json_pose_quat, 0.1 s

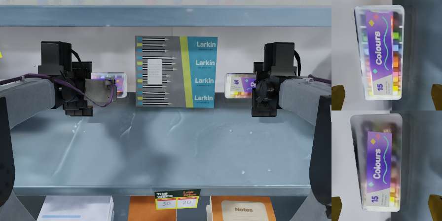R 424 -264 80, 84 -14 -52, -53 0 -85, 85. L 422 206 81, 84 -14 -52, -53 0 -85, 86. Camera -253 -3 510, 80 0 -60, 0 -100 0
{"right": {"position": [0.424, -0.264, 0.080], "rotation": [0.300, -0.592, 0.642, -0.384], "gripper": 0.085}, "left": {"position": [0.422, 0.206, 0.081], "rotation": [0.299, -0.592, 0.642, -0.386], "gripper": 0.086}}

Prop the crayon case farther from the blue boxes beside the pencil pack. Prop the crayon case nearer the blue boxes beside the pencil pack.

{"done": true}
